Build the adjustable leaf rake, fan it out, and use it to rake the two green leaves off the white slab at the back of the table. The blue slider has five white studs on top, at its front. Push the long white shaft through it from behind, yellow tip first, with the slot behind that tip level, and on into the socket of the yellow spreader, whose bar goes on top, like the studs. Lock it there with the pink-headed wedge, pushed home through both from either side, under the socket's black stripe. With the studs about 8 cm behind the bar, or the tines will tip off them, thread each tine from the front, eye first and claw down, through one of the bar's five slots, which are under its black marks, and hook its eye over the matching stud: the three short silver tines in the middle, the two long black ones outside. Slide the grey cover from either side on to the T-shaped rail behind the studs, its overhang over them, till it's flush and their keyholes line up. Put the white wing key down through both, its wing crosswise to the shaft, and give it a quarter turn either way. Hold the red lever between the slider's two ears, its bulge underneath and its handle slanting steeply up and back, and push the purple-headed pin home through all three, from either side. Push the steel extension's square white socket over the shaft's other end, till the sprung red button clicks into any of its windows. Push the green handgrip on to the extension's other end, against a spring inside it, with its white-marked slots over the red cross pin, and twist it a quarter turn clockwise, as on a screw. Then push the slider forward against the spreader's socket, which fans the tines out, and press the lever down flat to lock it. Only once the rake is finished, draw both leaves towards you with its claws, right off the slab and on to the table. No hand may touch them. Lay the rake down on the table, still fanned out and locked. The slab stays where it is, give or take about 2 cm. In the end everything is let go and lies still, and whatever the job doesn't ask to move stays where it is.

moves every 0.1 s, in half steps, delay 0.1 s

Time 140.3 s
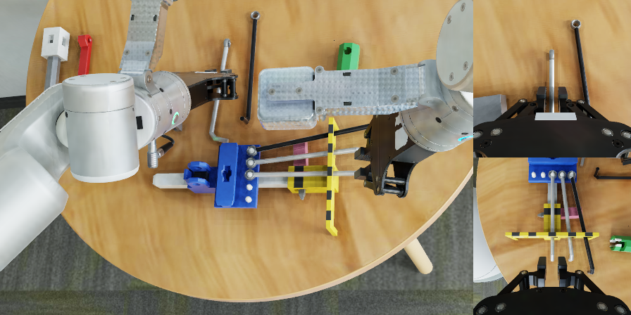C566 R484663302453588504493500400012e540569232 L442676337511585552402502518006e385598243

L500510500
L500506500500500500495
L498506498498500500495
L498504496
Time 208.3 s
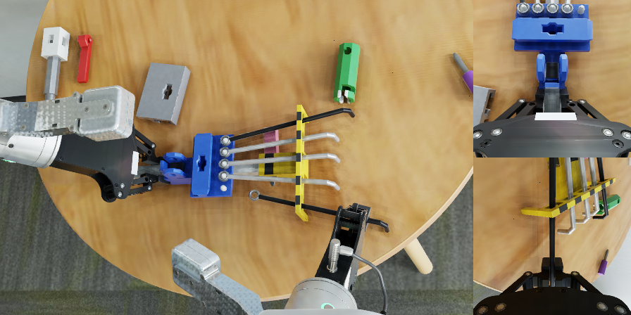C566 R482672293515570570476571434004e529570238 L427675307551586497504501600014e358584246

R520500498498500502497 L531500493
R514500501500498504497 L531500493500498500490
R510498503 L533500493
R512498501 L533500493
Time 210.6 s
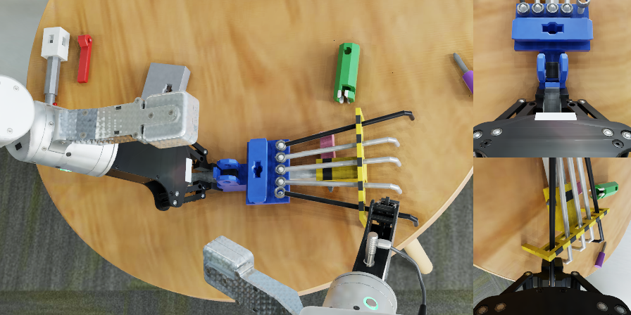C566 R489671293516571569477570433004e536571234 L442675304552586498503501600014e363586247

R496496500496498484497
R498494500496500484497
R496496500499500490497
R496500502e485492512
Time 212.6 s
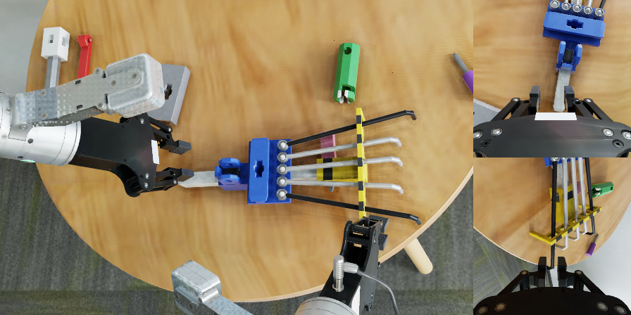C566 R486664287523571567484571431011e532565238 L435666309547588508480502598025e354583245

R500496504 L487504513496464504500
R500498502 L487504515498464504536
L485504516498464504536
Re492488505 L487504513500462502526
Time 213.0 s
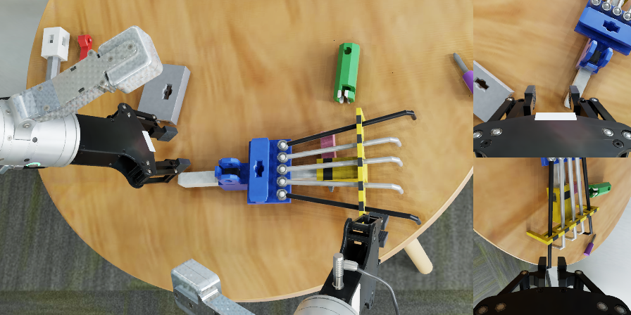C566 R486663287523571567484571431011e531564239 L431667312540590518454502589053e353586242

Re492486505 L487504515500462502508
R500496504 L489504511498464500500
L491502515500464500500
L491504513502464498500
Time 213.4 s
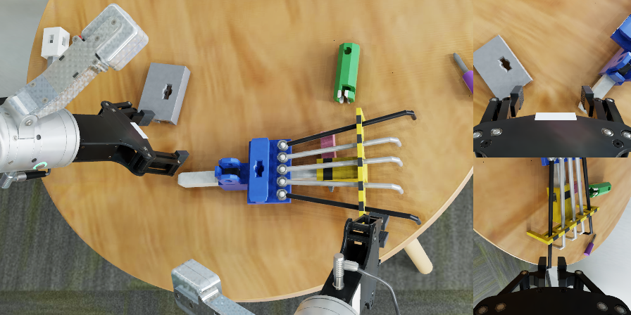C566 R486663287523571567484571431011e530563239 L428667317531590529431500573060e354593238

L491506511502462498500
L491506511502462498500
L495504513502464496500
L499504506500480496500e509514491
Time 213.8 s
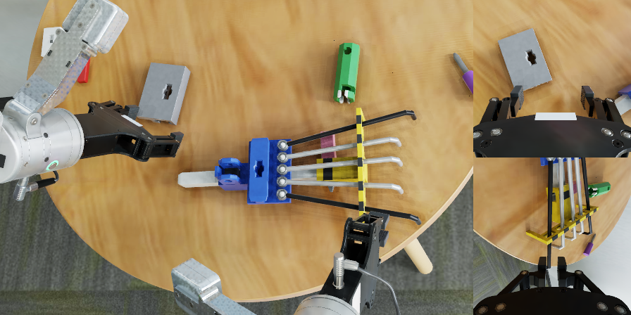C566 R486663287523570567484571431011e530563239 L425667321523589539414499551060e357600234

L496504504502482496500e503508494
L485502512504476500500
L493504509502476498500
L501504506502478496500
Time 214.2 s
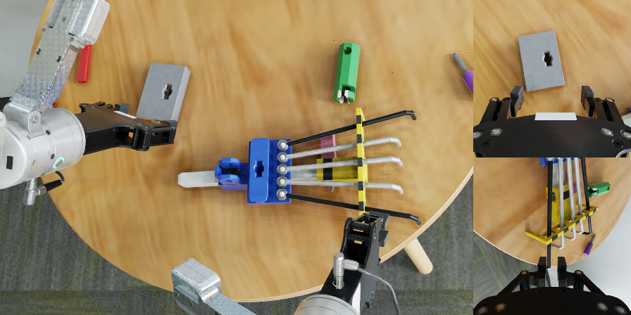C566 R486663287523570567484571431011e530563239 L423667322518588544408500538060e360604231

L495504509504478496500
L493506509504476496500e509510493
L498504504502484498500e502500502
L500504500
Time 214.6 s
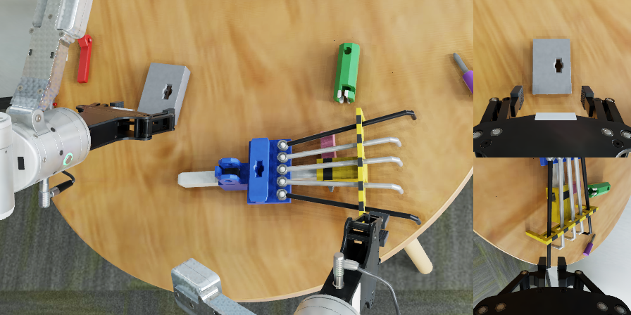C566 R486663287523570567484571431011e530563239 L422668324513587548403502524060e362606230

hold
hold
hold
L500514504
L501524508
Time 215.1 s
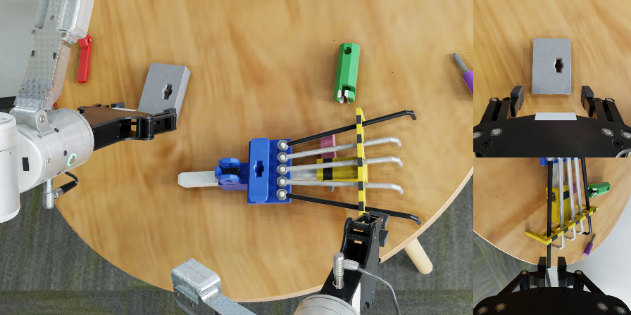C566 R486663287523570567484571431011e530563239 L422669325513587548403502523060e363606230

L505526508
L505516506
L504512504
L505512506500502500500
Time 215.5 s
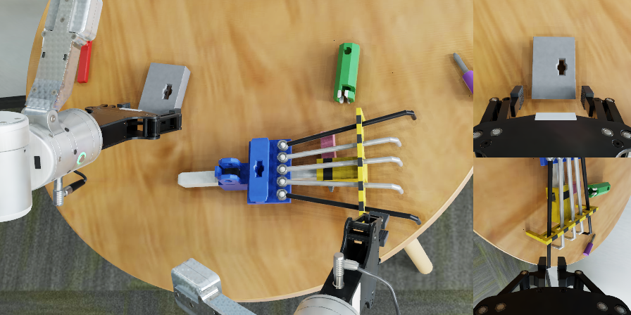C566 R486663287523570567484571431011e530563239 L422672326513587548403501523060e364606231

L507514505
L505512506
L504510504
L504508504
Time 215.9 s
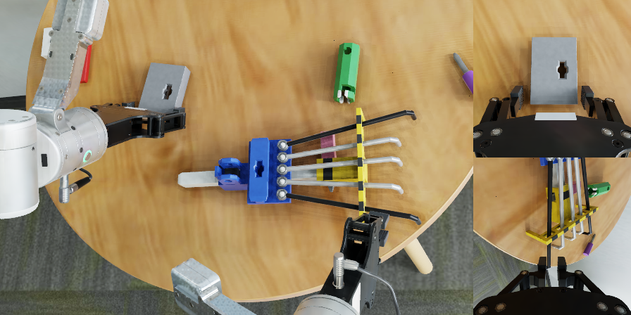C566 R486663287523570567484571431011e530563239 L422675327513587548403501524060e365605232

L504506502500502500460
L504502500500502500460
L502500500502500500460
L502500500502500500460
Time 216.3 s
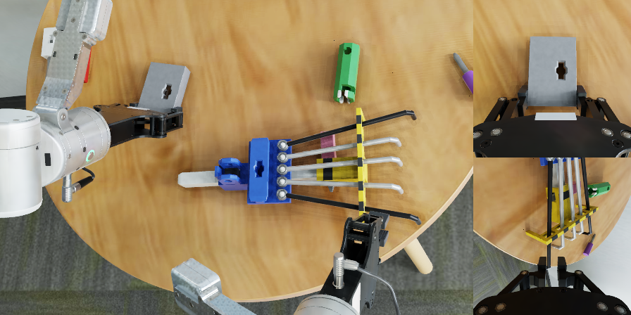C566 R486663287523570567484571431011e530563239 L423675328514587548403502524047e365605232

L502502498500500500460
L500502500500500500460
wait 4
R484464504491490507500 L502470498
R470430505483478512500 L504440496500504500490
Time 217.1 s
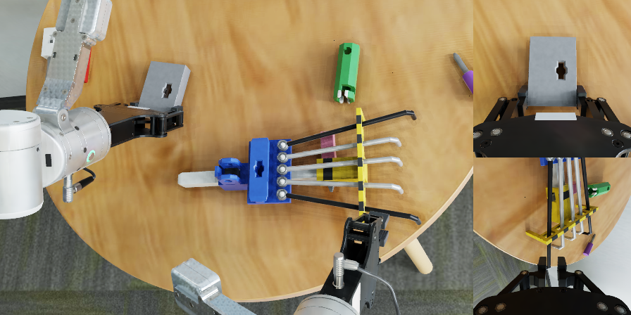C566 R484663286519574565485567428011e531558239 L423674327513587548403501524047e364605232

R472408517487476513500 L509440491506514495490
R477418514487478511500 L512458483509520493490
R487444511491486509500 L508482481506516497490
R485450514491486509540 L516486474508522495490
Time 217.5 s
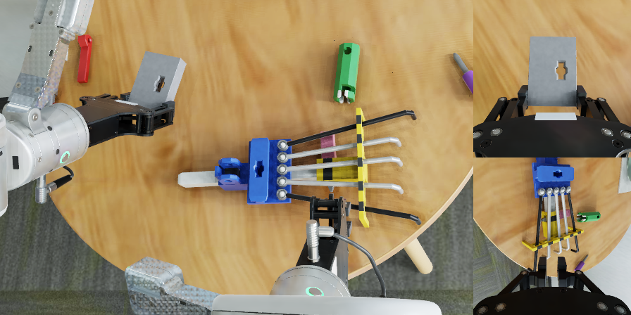C566 R479647288503581559491559420011e535542235 L425665325521584550406503534047e357603231

R475452507485480512540e523452472 L521482468511530493490
R471444515485476514540e527458469 L517482464514532495490
R471452515483476516521 L520482462514532495490
R474454517485478516509 L522482462513532493490
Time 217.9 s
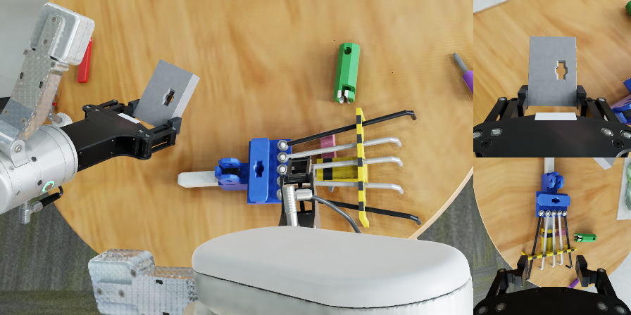C566 R471639288484587547501547412060e538533231 L430661318537578551416504555047e349600228

R476454519485478514500 L520482462515532492490
R474460517485478514500e517502488 L520482460516532494490
R474466519485478516500e518516494 L520484460516530494490
R469482511484478518500 L522482462517530492490
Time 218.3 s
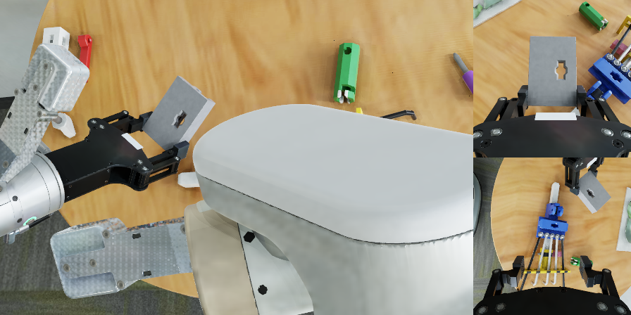C566 R465632290468589532513537408061e539530229 L434657311552570549431500572047e341596225

R471492513483476516500 L520482462519530492490
R469502511483476516500 L518484460519530492490
R469508513483478516500e486542525 L520484460519528492490
R485510510491488509500e494534517 L520484462519526492490
